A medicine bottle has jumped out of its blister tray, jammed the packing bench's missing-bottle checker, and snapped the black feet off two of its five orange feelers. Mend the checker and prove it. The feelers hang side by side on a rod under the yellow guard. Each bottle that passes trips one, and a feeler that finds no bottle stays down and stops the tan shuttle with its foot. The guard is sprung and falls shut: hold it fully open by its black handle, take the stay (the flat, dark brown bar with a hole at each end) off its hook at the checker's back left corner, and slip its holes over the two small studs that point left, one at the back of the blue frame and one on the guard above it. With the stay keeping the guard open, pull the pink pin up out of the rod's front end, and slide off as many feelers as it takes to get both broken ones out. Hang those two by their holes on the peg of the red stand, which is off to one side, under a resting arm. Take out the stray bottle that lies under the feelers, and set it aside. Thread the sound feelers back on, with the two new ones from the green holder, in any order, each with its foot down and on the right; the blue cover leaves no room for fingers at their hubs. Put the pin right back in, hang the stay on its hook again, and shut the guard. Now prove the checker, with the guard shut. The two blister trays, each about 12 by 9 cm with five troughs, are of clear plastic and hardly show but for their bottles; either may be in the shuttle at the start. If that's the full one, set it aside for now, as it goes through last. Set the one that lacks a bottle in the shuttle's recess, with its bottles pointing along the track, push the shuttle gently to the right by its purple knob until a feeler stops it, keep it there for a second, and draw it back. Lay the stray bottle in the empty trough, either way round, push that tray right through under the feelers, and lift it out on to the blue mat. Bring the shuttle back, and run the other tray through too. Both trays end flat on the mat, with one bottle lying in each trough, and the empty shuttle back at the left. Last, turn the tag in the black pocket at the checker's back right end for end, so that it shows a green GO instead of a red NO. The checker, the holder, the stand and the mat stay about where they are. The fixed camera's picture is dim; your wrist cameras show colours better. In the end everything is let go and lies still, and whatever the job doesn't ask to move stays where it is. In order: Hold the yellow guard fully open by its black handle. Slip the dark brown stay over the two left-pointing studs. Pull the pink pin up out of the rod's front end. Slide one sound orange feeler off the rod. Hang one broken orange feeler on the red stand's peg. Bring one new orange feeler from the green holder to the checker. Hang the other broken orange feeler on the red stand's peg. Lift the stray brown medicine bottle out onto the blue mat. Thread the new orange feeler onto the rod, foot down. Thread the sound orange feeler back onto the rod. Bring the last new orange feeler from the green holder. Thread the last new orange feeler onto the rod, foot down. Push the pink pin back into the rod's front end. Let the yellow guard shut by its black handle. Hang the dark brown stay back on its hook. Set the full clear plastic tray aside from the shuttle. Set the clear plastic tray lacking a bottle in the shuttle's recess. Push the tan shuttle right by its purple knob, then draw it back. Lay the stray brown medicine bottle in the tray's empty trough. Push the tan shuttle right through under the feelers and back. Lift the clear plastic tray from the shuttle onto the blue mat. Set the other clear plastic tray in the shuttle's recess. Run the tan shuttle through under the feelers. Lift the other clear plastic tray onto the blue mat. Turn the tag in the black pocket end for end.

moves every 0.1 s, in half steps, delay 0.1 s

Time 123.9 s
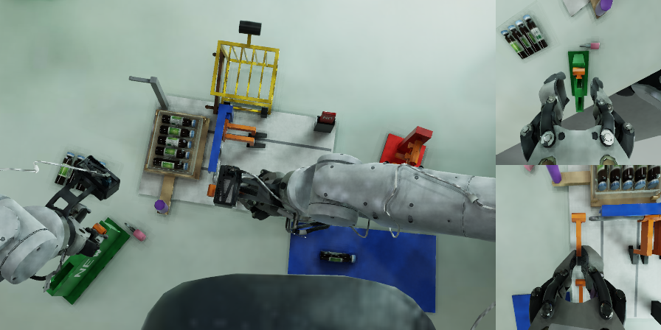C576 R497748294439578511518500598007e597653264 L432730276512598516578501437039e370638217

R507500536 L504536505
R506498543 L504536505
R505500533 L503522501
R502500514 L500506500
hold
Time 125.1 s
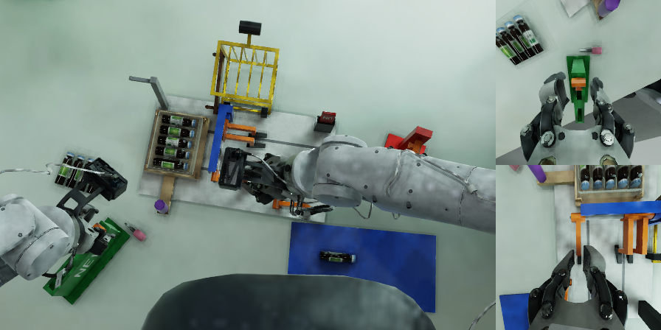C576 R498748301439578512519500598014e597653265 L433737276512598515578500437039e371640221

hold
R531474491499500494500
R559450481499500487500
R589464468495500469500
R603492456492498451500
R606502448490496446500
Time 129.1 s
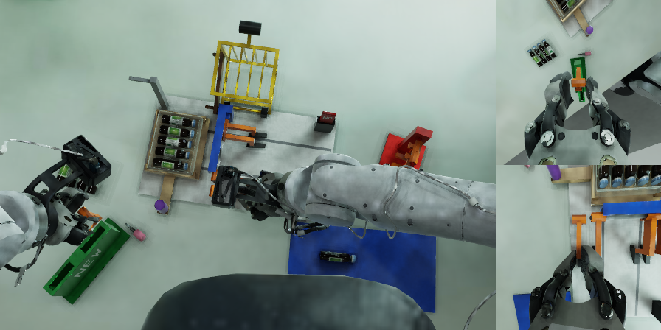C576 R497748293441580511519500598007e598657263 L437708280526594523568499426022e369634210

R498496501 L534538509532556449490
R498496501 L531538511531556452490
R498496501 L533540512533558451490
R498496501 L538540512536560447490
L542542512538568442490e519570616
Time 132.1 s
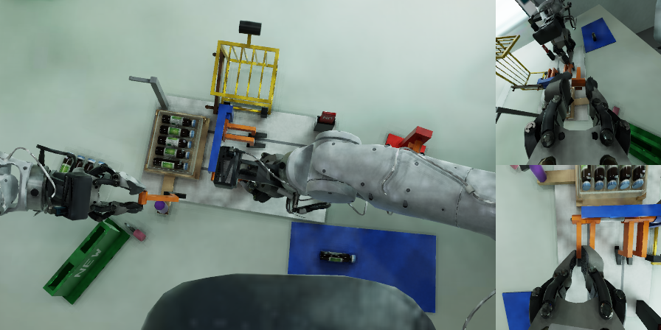C576 R498748301441580510518501598007e596656264 L457721288597524494486535407022e379653235

L499504498
L499504498
hold
L499504498
L499504498
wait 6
R500500500499500498514
R500500500499500498507
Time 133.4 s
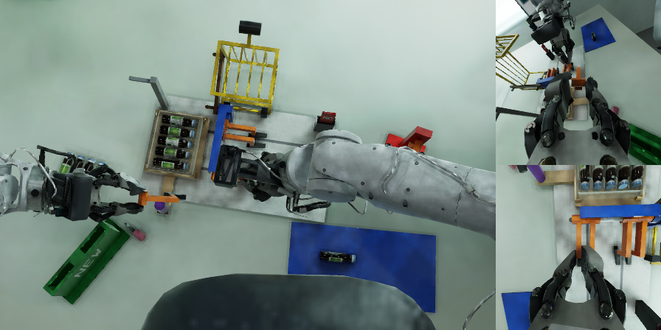C576 R498748302441580510518501598008e596656264 L456721288597524494486535407022e379653235

hold
hold
hold
hold
R520472491504498505500 L546512500
R539444483506498508500 L593524499
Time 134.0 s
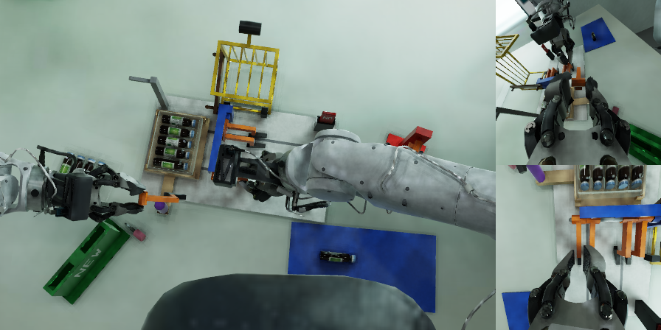C576 R498747301441580510517500598014e597656263 L458722288597525495486535407022e380654236

R537444460527494532500 L619522492
R522456434549488553500 L613522495
R524476405549488557500 L601516491
R522476404547488558500 L590512487
R515492439525492533500e533534445 L553504490
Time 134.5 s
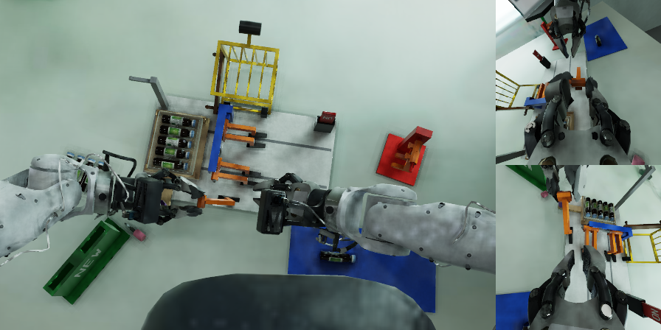C576 R504731288412538528515466593014e616658247 L485729287597525495486535407022e386661242

R510512474501498506500e511518476 L517498495
hold
hold
hold
hold
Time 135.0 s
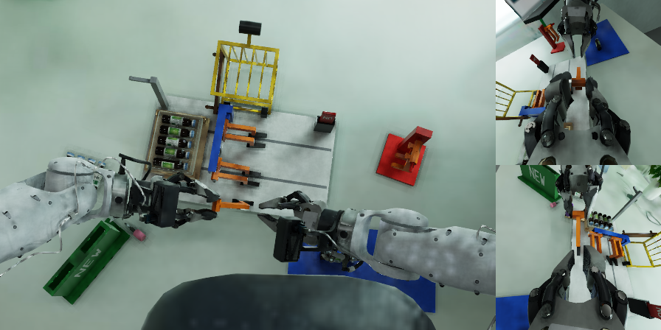C576 R505733284411535528515466593014e619661242 L488729286597524494486535407022e388663243

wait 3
R486506504502502504500
R473514509503502507500
R460518508
R458516509
R474508505
R490502502
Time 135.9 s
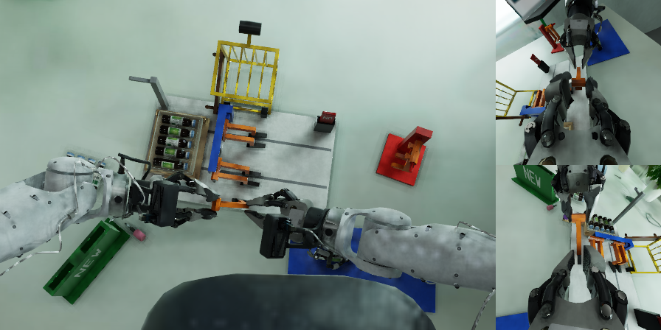C576 R498736287410532529517465592014e614666246 L488729287597524494486535407022e388663243

hold
hold
hold
R498500501500500500486
R500500500500500500486
R500500500500498500493
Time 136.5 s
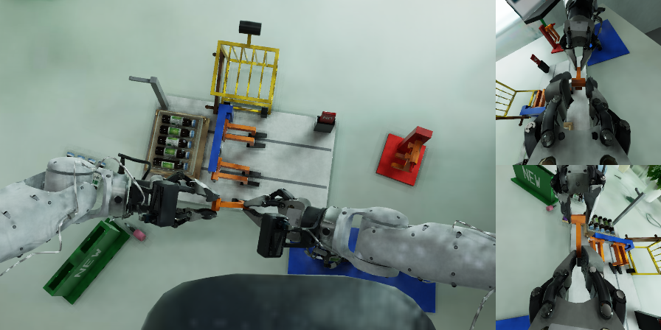C576 R498736287410532529517465592007e614666246 L488729287597524494486535407022e388663243

R500500500500498500493
R500500500500500500493
hold
hold
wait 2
L500500500500500500518
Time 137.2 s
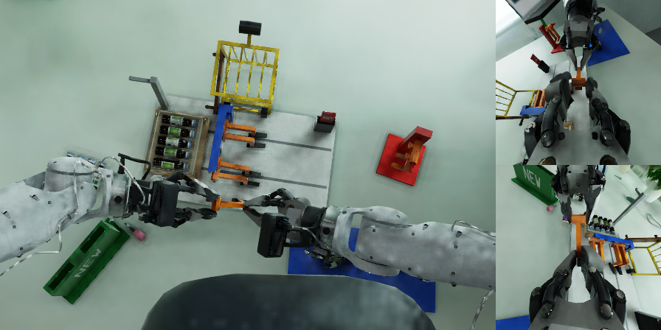C576 R498736287410532529517465592007e614666246 L488729287597524494486535407022e388663243

L502500499500500500518
L502500499500500500514
hold
hold
hold
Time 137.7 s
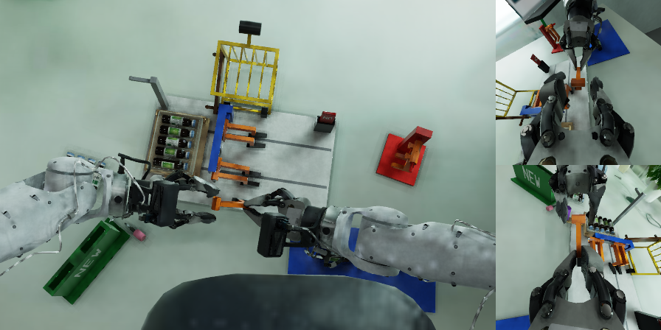C576 R498736287410532529517465592007e614666246 L488729287597524494486535407039e387662243

hold
L464492502
L428484505501500502500
L414506498508502534500
L424528485514506562500
R497516499477504477493 L440530476519510575500
R496532502454508454493 L450536474521510580500
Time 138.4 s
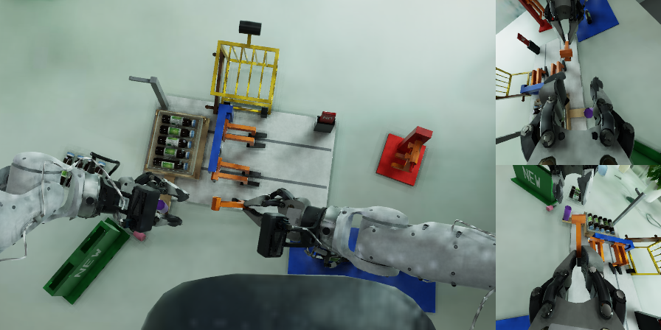C576 R499740286413542528517472595007e612665249 L469734285581559495470533411039e380653237

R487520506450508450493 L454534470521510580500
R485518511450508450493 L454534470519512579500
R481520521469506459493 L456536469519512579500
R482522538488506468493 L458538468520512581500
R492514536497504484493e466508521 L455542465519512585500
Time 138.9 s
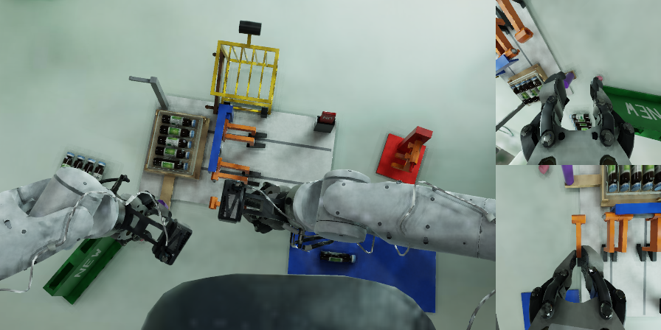C576 R497748289441580511519500598007e603661258 L456745279522597506445517418039e381649240

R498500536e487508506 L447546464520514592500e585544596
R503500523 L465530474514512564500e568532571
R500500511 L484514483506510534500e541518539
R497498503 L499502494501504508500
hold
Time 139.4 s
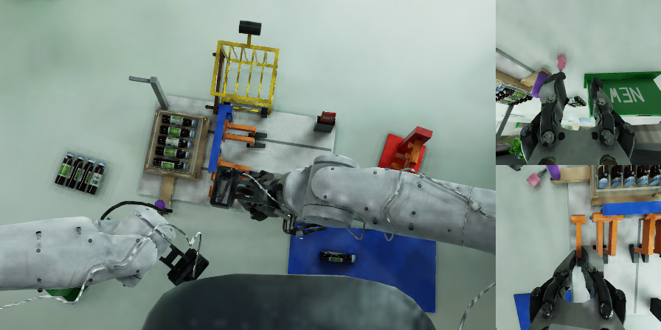C576 R497748293442581512519499598007e599661261 L449750274483597514437500423039e391654252

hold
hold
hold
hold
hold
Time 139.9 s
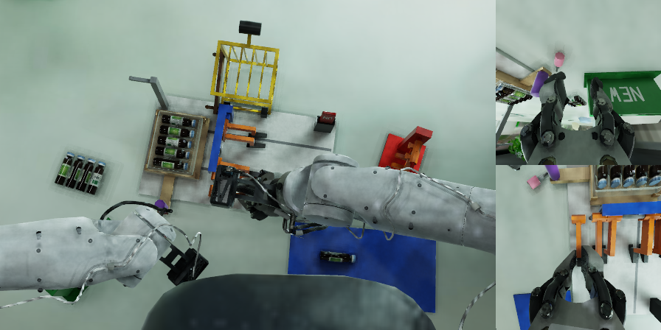C576 R497748293442581512520499598007e599661261 L449750274482597515437500422039e391654252

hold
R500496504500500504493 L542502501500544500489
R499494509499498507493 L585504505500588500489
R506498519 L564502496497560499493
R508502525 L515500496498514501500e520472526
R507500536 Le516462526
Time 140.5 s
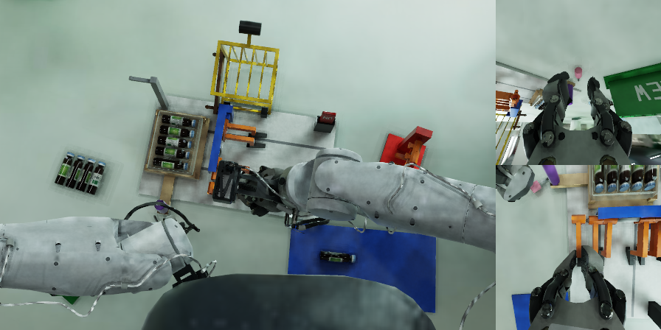C576 R496747295439579511518501598007e600661261 L460751274489597520413500451029e396655256

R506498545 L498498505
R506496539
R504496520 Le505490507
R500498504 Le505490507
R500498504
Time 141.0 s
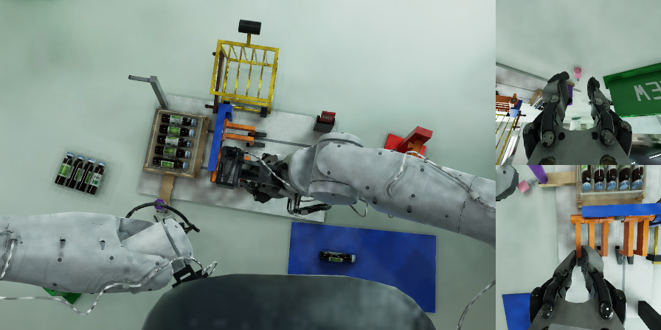C576 R497747301439579511518501598007e598661262 L459751275489597520413500451029e398651259

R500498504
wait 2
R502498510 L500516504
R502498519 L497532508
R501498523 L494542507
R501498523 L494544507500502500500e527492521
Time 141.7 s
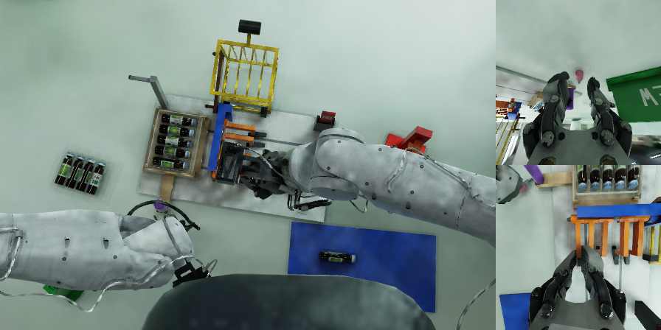C576 R498747304439579511519501598007e597661262 L459756276489597520412500452029e400651260

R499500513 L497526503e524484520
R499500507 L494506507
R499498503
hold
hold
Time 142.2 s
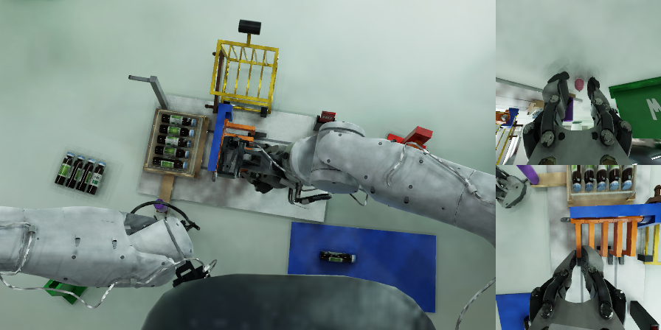C576 R498747305439579511518501598007e597661263 L459759277489597520412500452029e402650262

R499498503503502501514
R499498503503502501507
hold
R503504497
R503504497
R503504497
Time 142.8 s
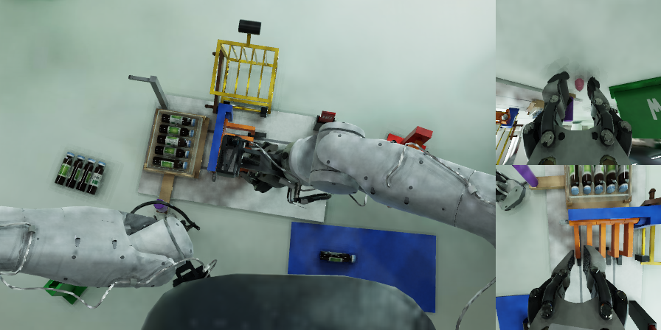C576 R498747306439578512519500598014e598661261 L459759277489597520412500452029e402650262

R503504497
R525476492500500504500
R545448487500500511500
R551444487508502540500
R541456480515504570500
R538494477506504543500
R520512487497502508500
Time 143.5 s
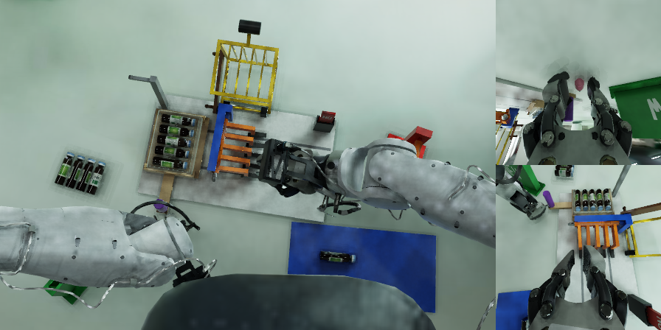C576 R506736303418554518520499598014e612661251 L459759277489597520412500452029e402650262

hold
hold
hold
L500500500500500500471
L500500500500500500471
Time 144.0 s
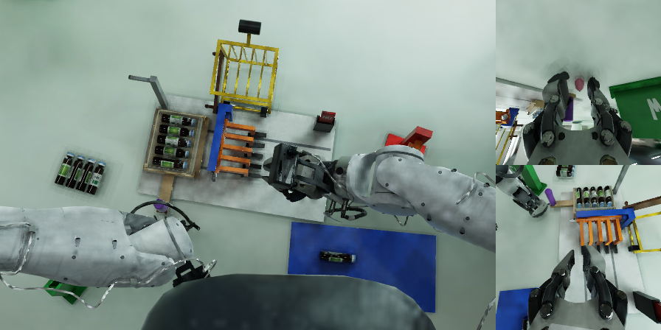C576 R507737302417553517520500598014e613662249 L459759277489597520412500452022e402650262

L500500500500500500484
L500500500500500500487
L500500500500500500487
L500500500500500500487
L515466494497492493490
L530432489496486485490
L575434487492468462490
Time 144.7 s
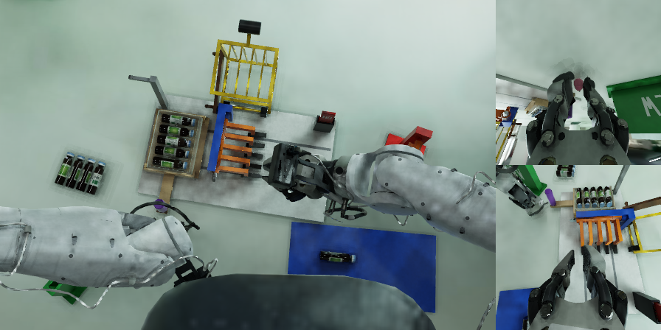C576 R507737302417553517520500598014e613662249 L460755275491598518414502449014e401649261

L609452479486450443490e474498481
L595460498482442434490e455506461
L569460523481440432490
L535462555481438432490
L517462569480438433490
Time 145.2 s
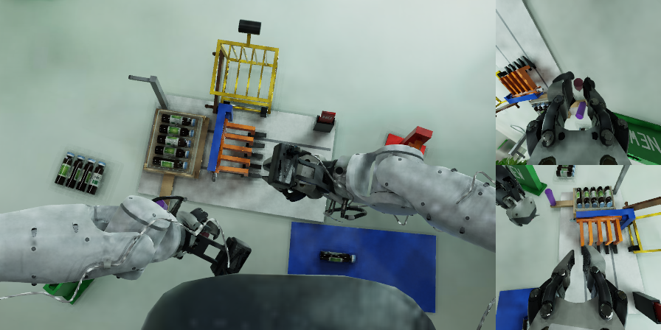C576 R507737302417553517520500598014e613662249 L483742277544589512463530412014e389649251

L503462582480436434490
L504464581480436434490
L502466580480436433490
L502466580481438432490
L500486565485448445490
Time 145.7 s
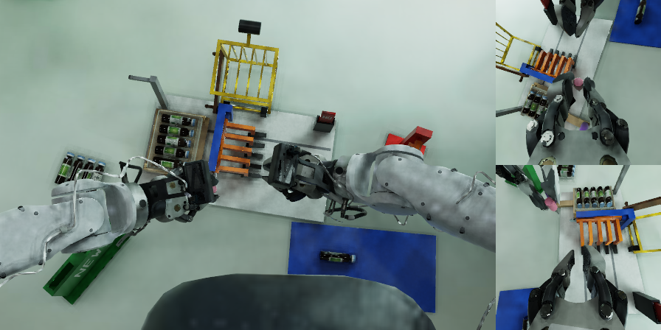C576 R507737302417553517520500598014e613662249 L486731299577553535533513407014e382654240

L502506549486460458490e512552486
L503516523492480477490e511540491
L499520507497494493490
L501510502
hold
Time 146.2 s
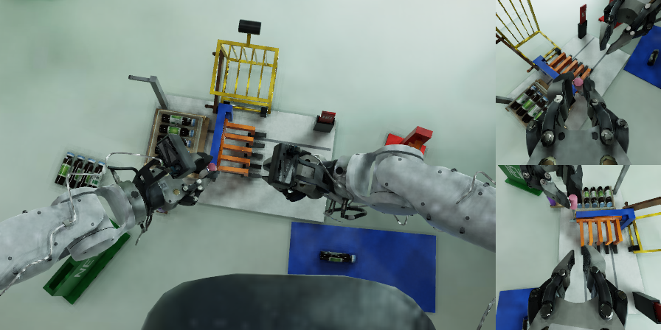C576 R507737302417553517520500598014e613662249 L486733305579541546551500414014e383661238

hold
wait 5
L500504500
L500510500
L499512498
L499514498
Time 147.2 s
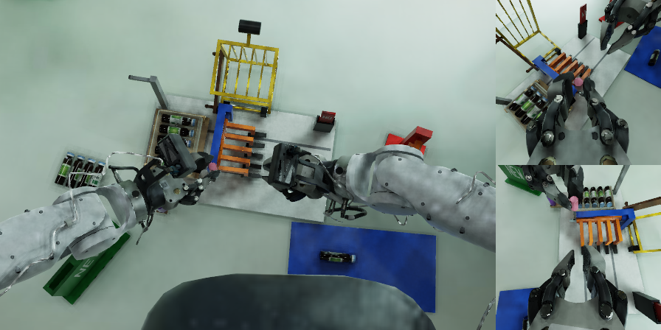C576 R507737302417553517520500598014e613662249 L486734305579540546550500414014e384662238

L499514498
L499514498
L497512499
L495510498
L495510498
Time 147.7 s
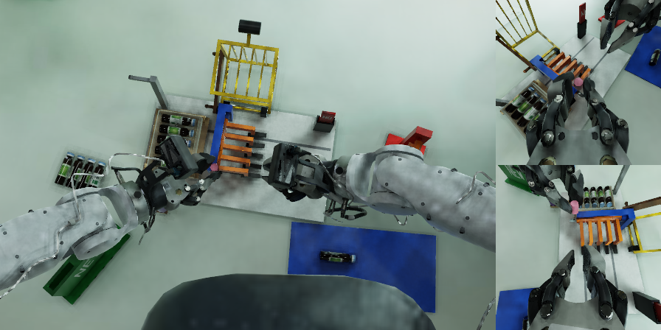C576 R507737302417553517520500598014e613662249 L487735305580539546550500413014e385663239

L495510498
L495508498
L493508499
L493508499
L494508501
L494508501
L493508499
L493508499
L494508501
L494506501
L493490499
L493474499
L494482502
L500498504
L499506503
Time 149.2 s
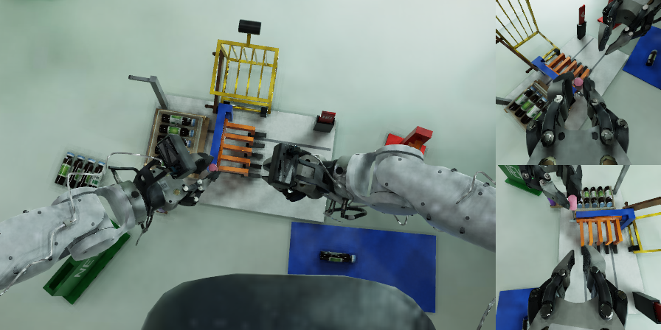C576 R507737302417553517520500598014e613662249 L486733305579540546550499413014e383661238

L498504501
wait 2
L497504499
L497504499
L497504499
hold
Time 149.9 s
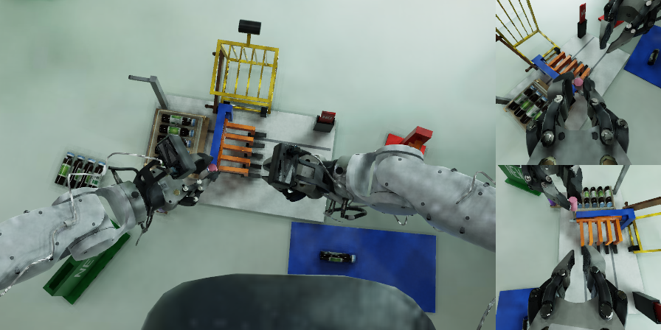C576 R507737302417553517520500598014e613662249 L486734305579540546550500414014e384661238

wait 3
L500506500
L500510500
L502512499
L502512499
L500508500
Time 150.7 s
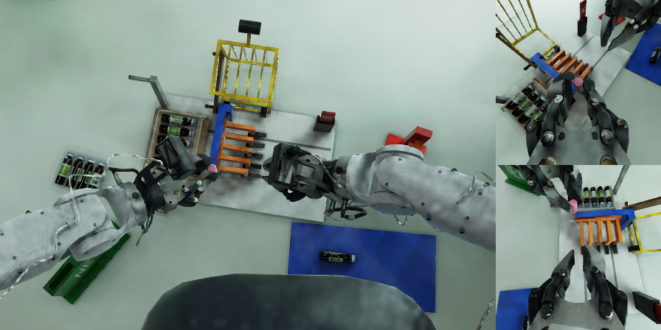C576 R507737302417553517520500598014e613662249 L486736305579540546550500414014e384662238

hold
hold
hold
L500512500
L500522500
L500518500
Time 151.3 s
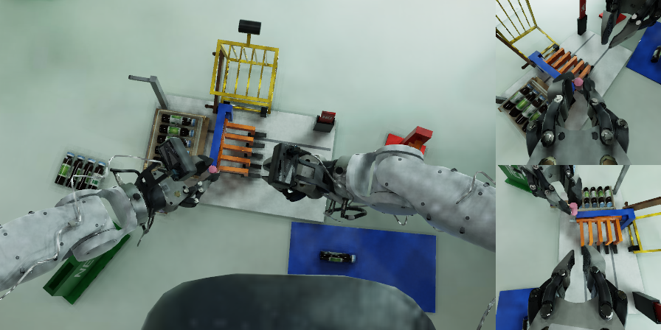C576 R507737302417553517520500598014e613662249 L486738305579540546550500414014e385663239

L500506500
hold
hold
R500500500500500500532 L500500500500500500514
R500500500500500500532 L500500500500500500514
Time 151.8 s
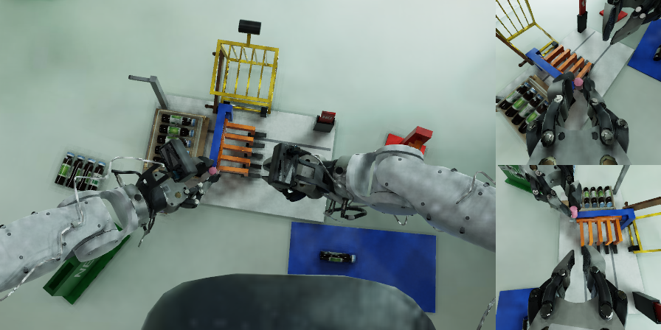C576 R507737302417553517520500598024e613662249 L486740305579541546550500414015e385664239

R500500500500500500521 L500500500500500500511
R500500500500500500505
hold
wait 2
R516466532513500494500 L477482492500496500500
R532434565523502488500 L456464484500494500500
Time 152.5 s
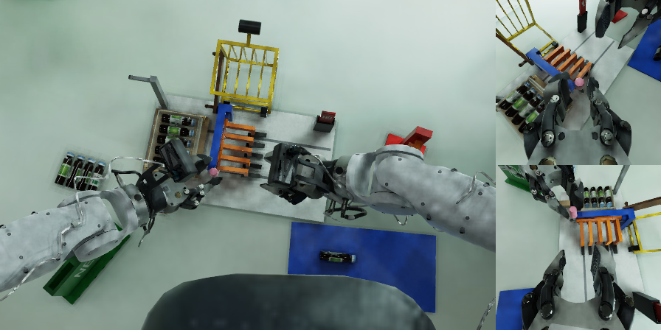C576 R508736303417553518520499598045e613661249 L485739304579540546551500414026e385664239

R539412586529504486500 L469460533494472496500
R537412582529502486500 L493462586489452494500
R529412581529502486500 L512470599488448492500
R520414581529502486500 L515482600488448492500
R504416581529502486500e489482516 L516500598488450492500
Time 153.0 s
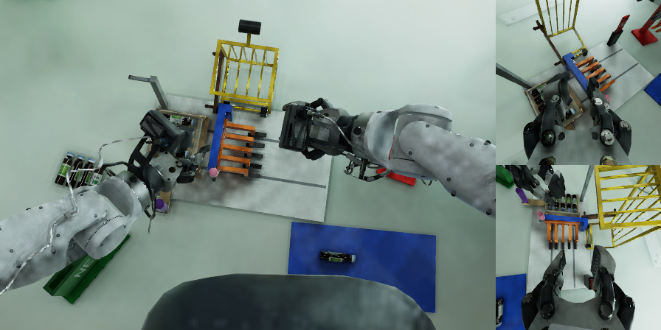C576 R516717322425558532520474594045e616652250 L480732320560543568577491437026e386664239

R495418579526502484500e482486523 L513512597490450491500e566564532
R482420575525500487500 L513524595489450494500e578570530
R476422576525500487500 L511532591488450492500
R474422576525502487500 L510518554493472494500
R474422576527502486500 L505504517499494498500
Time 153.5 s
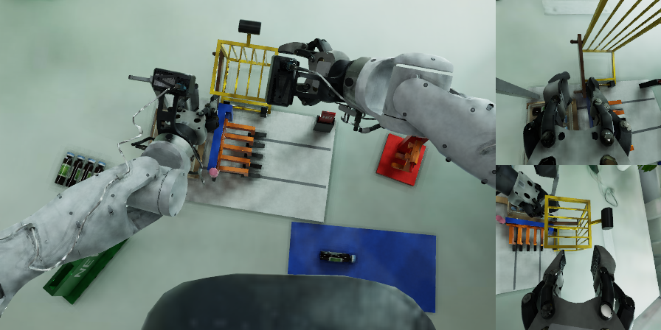C576 R514698342434559546516451586045e610647256 L482736343530548583595482476026e402677247

R485452546517500493500
R494482516
hold
hold
hold
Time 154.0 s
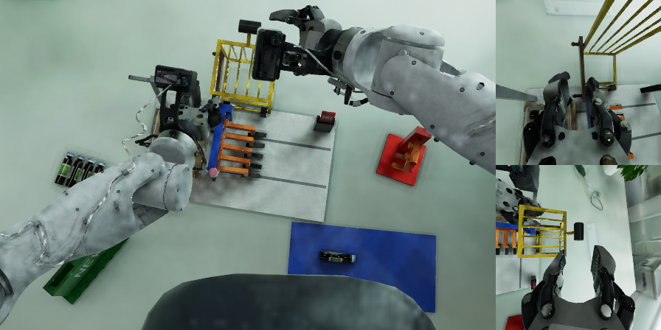C576 R511689349436557552514442580045e605644260 L482737344529548583596482478026e404678248

hold
R485514511
R472528521
R465536524
R465536526
R478522516
R493510505
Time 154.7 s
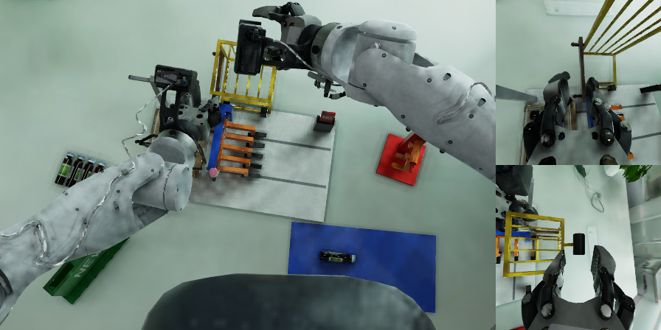C576 R503696355436557552513442581045e598646265 L482736344529548583596482477026e404678248

hold
hold
hold
hold
R502500499499502498464
R500500500499502498464
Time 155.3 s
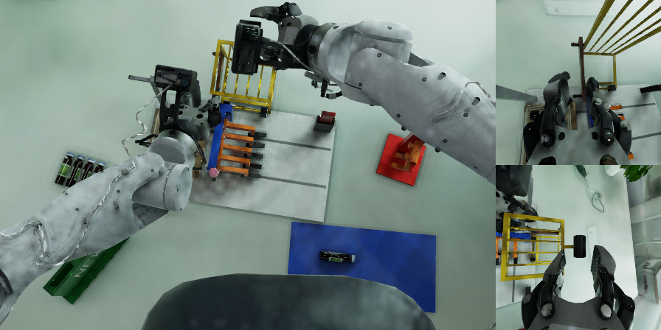C576 R504696355437557552514442581039e598646265 L482736344529548583596482477026e404678248

R497498499500500500475
R497500497500498500489
R497500497500498500489
R497498497500498500489
R499500503
